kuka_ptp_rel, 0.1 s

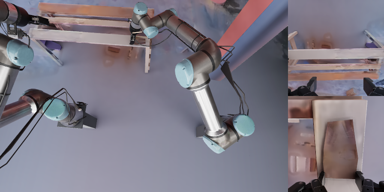R joints 127 -33 51 -115 -79 -52, 583 163 455, -1 24 -97, -100 0 1, 60. L joints 72 -127 111 -102 -82 -14, 369 557 847, 49 -1 -87, 3 100 0, 87. Camera -143 19 1517, 28 2 -96, 8 -100 1

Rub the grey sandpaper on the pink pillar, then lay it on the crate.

R: PTP_REL {A1 -0.28, A2 -0.69, A3 0.70, A4 0.87, A5 0.61, A6 -4.04}
R: GRIP(43.5)
